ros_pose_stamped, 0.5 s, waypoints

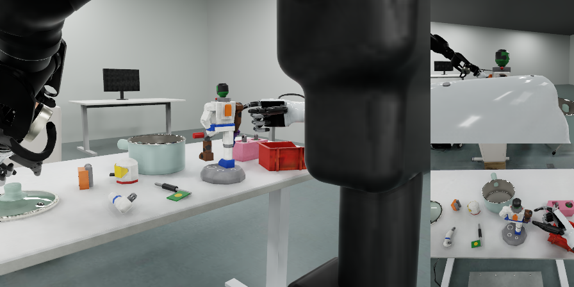R 371 -95 180, 23 91 34, 97 -24 0, 44, tips -68 127 182, -65 184 195, -65 125 142, -84 131 131, -103 137 119. L 475 421 76, 56 -70 -45, 77 64 -3, 47, tips 38 106 195, 40 185 209, 45 124 155, 66 127 146, 87 134 139. Camera -271 556 254, 75 -64 -18, -65 -76 0
right_pose: {position: {x: 0.3706, y: -0.0949, z: 0.1795}, orientation: {x: -0.453, y: -0.355, z: -0.644, w: 0.504}}
right_gripper: {position: 0.0441}
right_thumb: {thumb_x: -0.0678, thumb_y: 0.1272, thumb_z: 0.1819}
right_index: {index_x: -0.0653, index_y: 0.1839, index_z: 0.1950}
right_middle: {middle_x: -0.0653, middle_y: 0.1250, middle_z: 0.1425}
right_ring: {ring_x: -0.0838, ring_y: 0.1310, ring_z: 0.1305}
right_little: {little_x: -0.1025, little_y: 0.1373, little_z: 0.1195}
left_pose: {position: {x: 0.4754, y: 0.4211, z: 0.0764}, orientation: {x: 0.353, y: 0.775, z: -0.236, w: 0.469}}
left_gripper: {position: 0.0472}
left_thumb: {thumb_x: 0.0376, thumb_y: 0.1061, thumb_z: 0.1952}
left_index: {index_x: 0.0402, index_y: 0.1845, index_z: 0.2093}
left_middle: {middle_x: 0.0455, middle_y: 0.1243, middle_z: 0.1546}
left_ring: {ring_x: 0.0663, ring_y: 0.1273, ring_z: 0.1457}
left_little: {little_x: 0.0869, little_y: 0.1341, little_z: 0.1393}

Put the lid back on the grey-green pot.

right_pose: {position: {x: 0.3706, y: -0.0950, z: 0.1795}, orientation: {x: -0.453, y: -0.354, z: -0.644, w: 0.504}}
right_gripper: {position: 0.0492}
right_thumb: {thumb_x: -0.0677, thumb_y: 0.1278, thumb_z: 0.1817}
right_index: {index_x: -0.0653, index_y: 0.1837, index_z: 0.1950}
left_pose: {position: {x: 0.4847, y: 0.4614, z: 0.0553}, orientation: {x: 0.333, y: 0.801, z: -0.192, w: 0.458}}
left_gripper: {position: 0.0533}
left_thumb: {thumb_x: 0.0377, thumb_y: 0.1068, thumb_z: 0.1952}
